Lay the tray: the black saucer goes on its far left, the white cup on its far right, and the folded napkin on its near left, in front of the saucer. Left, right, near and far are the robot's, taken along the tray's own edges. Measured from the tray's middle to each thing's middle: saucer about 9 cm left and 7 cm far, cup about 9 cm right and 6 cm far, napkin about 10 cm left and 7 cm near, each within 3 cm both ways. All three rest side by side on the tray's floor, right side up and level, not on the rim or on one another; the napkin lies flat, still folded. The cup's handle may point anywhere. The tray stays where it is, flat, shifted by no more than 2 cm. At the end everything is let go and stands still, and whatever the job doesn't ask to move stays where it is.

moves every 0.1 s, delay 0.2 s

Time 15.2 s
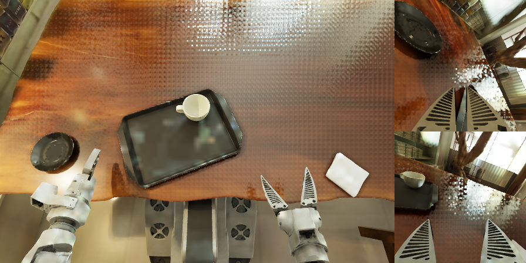C567 R559663284499538592595471513119e533621122 L403667300491548587537420547023e388621143

L443505474499477483500
L449504477499479485500
L454503481499481487500
L465501487500486490500
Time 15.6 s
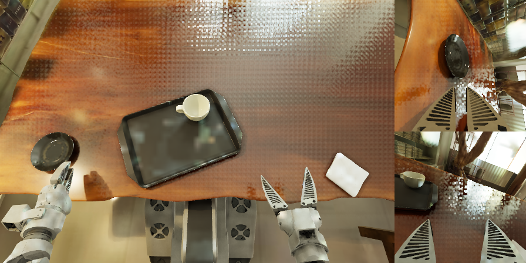C567 R559663284499538592595471513119e533621122 L382670291478553582504417555023e396622136

L473500490501490492500
L485501494500494496500
L494501498e496497501
Le495495500
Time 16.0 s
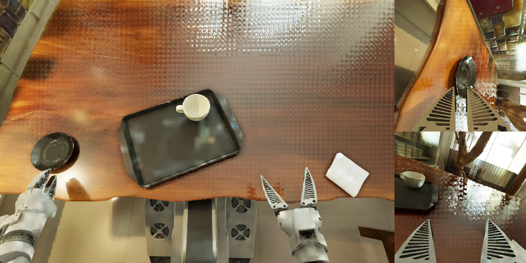C567 R559663284499538592595471513119e533621122 L367671285470559575479419555023e400626135

hold
hold
hold
hold
